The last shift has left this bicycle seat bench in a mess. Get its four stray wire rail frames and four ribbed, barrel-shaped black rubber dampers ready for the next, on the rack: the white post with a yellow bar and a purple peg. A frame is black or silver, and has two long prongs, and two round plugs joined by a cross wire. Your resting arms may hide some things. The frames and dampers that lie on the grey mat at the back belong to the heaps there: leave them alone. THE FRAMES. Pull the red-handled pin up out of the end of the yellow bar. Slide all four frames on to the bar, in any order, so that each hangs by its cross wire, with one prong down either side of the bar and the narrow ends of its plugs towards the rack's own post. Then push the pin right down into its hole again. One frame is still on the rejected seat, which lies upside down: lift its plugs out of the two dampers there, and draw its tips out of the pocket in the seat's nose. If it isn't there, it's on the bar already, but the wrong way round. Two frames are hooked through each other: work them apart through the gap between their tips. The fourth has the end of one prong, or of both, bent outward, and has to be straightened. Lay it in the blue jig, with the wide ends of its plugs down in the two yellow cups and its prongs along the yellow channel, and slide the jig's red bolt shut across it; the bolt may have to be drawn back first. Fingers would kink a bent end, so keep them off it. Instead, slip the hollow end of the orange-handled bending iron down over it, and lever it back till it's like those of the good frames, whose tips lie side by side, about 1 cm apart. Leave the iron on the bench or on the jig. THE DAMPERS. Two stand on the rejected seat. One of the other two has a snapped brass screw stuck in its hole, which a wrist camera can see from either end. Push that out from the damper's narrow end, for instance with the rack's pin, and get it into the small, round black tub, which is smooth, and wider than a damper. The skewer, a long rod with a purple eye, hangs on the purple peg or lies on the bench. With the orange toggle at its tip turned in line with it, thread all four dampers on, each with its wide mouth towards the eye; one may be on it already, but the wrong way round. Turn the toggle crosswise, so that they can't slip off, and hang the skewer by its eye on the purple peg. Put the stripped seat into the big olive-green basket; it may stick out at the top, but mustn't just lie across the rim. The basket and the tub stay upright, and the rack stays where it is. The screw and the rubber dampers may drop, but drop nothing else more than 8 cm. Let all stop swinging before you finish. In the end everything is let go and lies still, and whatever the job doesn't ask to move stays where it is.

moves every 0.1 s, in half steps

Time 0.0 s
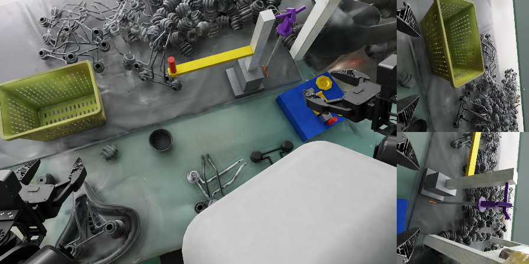C573 R574662337456558568584499555093e599654222 L412664284494560580600502506093e459653175

R469498502500492500500 L500494500510502500500
R440494507502482502500 L502488502520504500500
R425492510502478502500 L499496496521502498500
R448496506502484502500 L497500493515502499500e527488469
R446494506502484502500 L497502493515500497500e519484465
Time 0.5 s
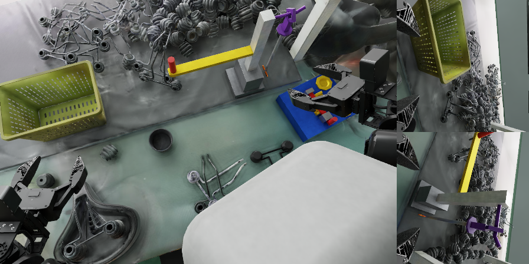C573 R561660338446557562576500565093e601654227 L414661286498545589600501502093e469652171

R436496506500484502500e518498534 L493500493517498497500
R423492507502480502500e518498542 L497502495519498496500
R450494505502486500500 L498502498513498496500e508484467
R450496505502488500460 L495510495510494492500e503482466
R436496506500484500460 L500508498514492489500
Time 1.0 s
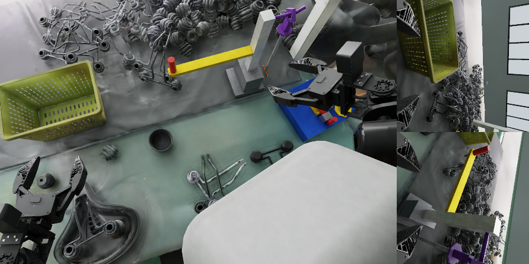C573 R546659339438556555566500575078e603654234 L413660286497531595600496504093e473649164

R423494507500482502460 L501514496515490487500
R448492506502488502471 L502514498510494490500e498482471
R448494504502488502486 L504514499508494489500e498486477
R435494508502484500493 L506514501511492486500
R425492508502482500500e496496552 L506516503514490482500
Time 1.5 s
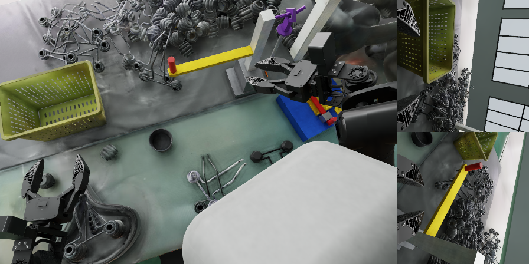C573 R530658341430554547556500583041e601654245 L413661287492519598598484511093e476646160

R448494506502488500500 L504512501509494487500e494488480
R450496505500488500500 L506514501507494487500e493488482
R436496506500484502500 L506514501509492485500
R425492506502482502500 L508518502512490482500
R448494504502488500500 L504512503509492487500e493490484
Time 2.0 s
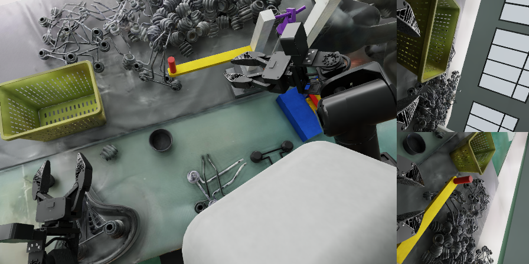C573 R515657342425553538545500589040e597653255 L414664287486511598594470517093e478644158

R448494504502486502500 L506516501507492487500e491490486
R436494506502482502500 L508516502507492483500
R425494506500480502500 L507520504510490482500
R446494504500486502500 L504510503509492487500
R448494504502486502500 L505512505507492487500e490494490
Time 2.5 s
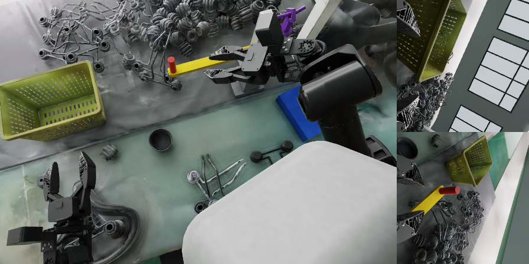C573 R501655344419552528533500594040e593651264 L414666288479506598588457521093e479644157

R434494505502480502500e485482546 L503512505509488483500e490494490
R424492505502478502500e481478555 L511520504510490482500
R454494507502486500500 L510516502505494487500
R481498502 L506514503508490481500e500500500
R496500501 L503516507514484472500e498502502
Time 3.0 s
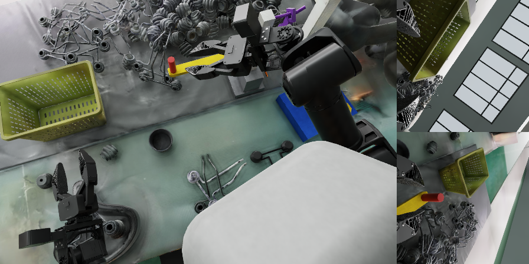C573 R490654345416550519522499598040e590648272 L414669289469501595577441526093e479643157

L513530507510482467500
L513528509508482467500
L512522511508482467477e499504506
L510524510506482469477e493504505
Re511494506 L514524511502484468481
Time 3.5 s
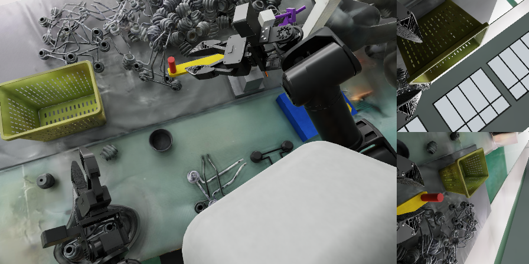C573 R489654345415550518521500598040e590648272 L416676290453507588551420533075e480644158

Re511494506 L512524511501484465491
R504502503 L510518510499482465500e497506506
L510518510496484467500e491506506
L514516513494488466500
L508516510492488466500
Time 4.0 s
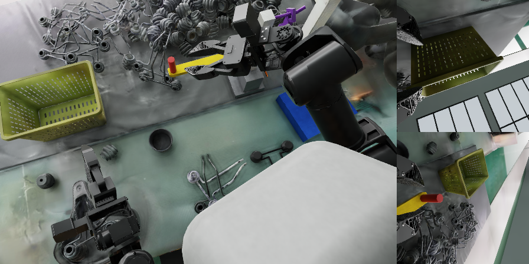C573 R489654345415550518521500598040e591647273 L417683291446528579517411543070e481646161

L506512509492486468500e485512513
L506512509490488467500e473514515
L512512513490490467500
L506512511490488467500
L506514511488488467500e470520531
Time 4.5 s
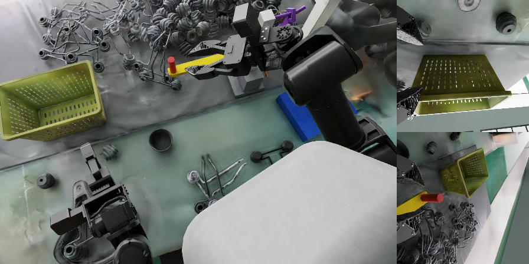C573 R489654345416550518521500598040e591647273 L419690292450554568483417554070e479650167

Re509494506 L500512508488488467500e455520532
Re511494506 L506510513490492469500
L506510513490490469500
L500512508488486467500
L498516508488486467500e454518548
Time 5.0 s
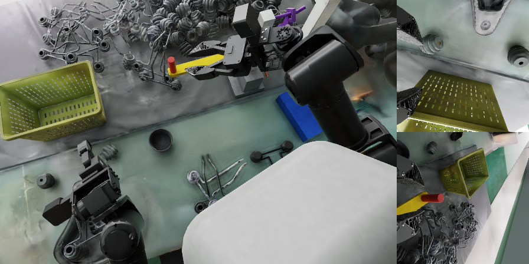C573 R489654345416550518521500598040e592646274 L421695293464576554453435560070e473655178

L498518510488488467500e438514545
L502518513488492469500
L502518511488490469500
L497520506486488469500e455506552
L498522508488490469500e442502546
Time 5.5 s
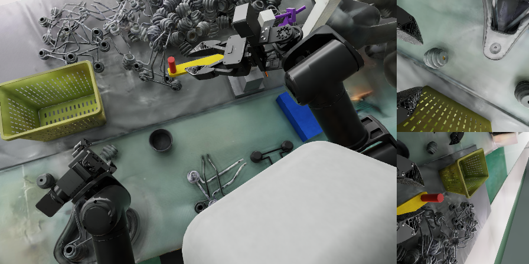C573 R489654345416550518521500598040e592646274 L423701294486590541431461561070e462657190

L496520507488494477500
L497518506489494482500
L495514503493494484500e457494522
L495510503494496487500e449490512
L496510501493500493500
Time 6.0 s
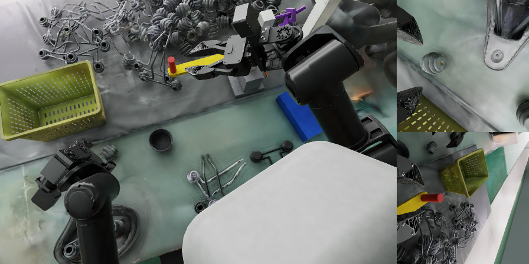C573 R489654345416550518521500598040e592646274 L423705294499594533423478560070e451656196

L502510502494498491500
L502510500494498489500e463490511
L500510502496498489500e454486507
L494506501
hold
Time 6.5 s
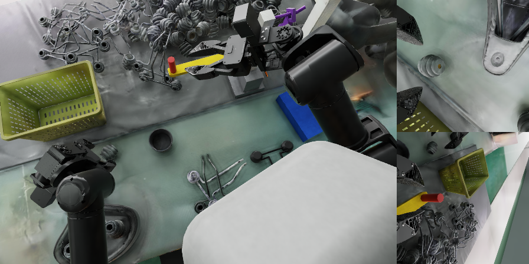C573 R489654345416550518521500598040e592646274 L423708294506595530421486560070e445655198

Le489496504
Le489496502
hold
hold
hold
R481510502 L501520506495500503500
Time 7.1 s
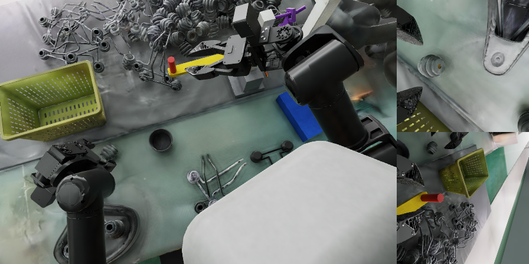C573 R489655345416550519521499598040e592646274 L423708295505595529421486560070e444654199

R466520506 L500536510493500505500
R461520503 L504540509493500505500
R469516502498500500500 L503534507493500503500e478492516
R475512501 L503526507494500501500e471488513
R479510502 L495518503
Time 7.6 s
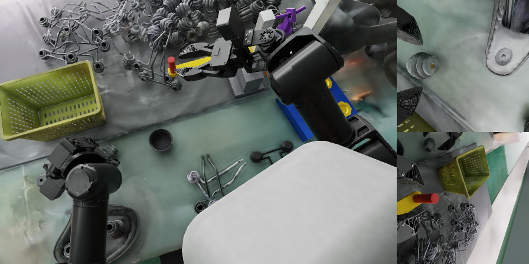C573 R482659346416551518521500598040e587647275 L423716297502597524421487560070e441653203

R483508503 L501516504
R485506501e500494510 L502516502
R487504502e504494511 L504514503e484494501
R491506502 L502512502e480492500
R492506500 L496510499
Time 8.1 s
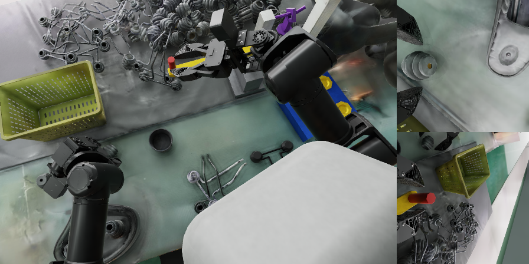C573 R479660347416551518521500598040e587646276 L423719298503597524421487560070e439652204

R490506500 L500510500
R490504500 L502508500
R494502499 L504506501
R498498500 Le490496500
Le490496500
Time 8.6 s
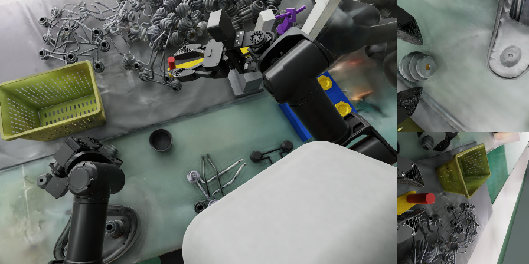C573 R478661347416551518521500598040e586646276 L424721298503597524421487560070e439652204

hold
hold
hold
R498498500500500500460 L498498500500500502460
R498500500500500500460 L498500500500500502460
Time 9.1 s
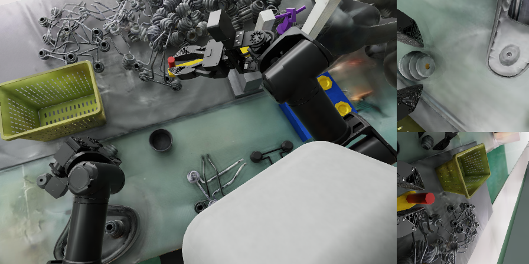C573 R478661347416551518521500598024e586646276 L423721298502597524421487560056e438652204

R498500500500500500472 L500500500500500500460
R498500498500500500482 L500500500500500500460
R500500498500500500482 L500500500500500500460
R498500500500500500482 L500500500500500500460
R500482500 L500478500
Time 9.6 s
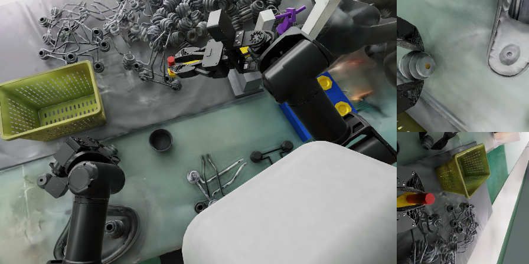C573 R478661347416551518522500598019e585646277 L424720298502597524421487560049e437651204

R500462500 L500456500
R498448500 L499444504
R498446502 L500444502
R494440491502496502490 L500466502502542511490e437464479
R491432482502492502490 L497488504502584521490e414446461
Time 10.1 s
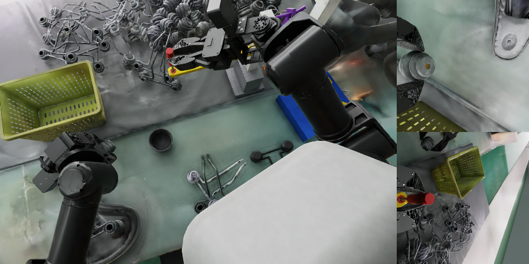C573 R477649346416551517520501598019e584643281 L424709299503597525437483576049e429647203

R482454456504484501490 L489500492501582525490
R479482441506480501490 L494504491500566518490
R478502426504478499490 L498504491499562516490
R488504455502486498490e518496503 L493504495498536510490
R486514457500488500490e518498500 L493502496500536510490
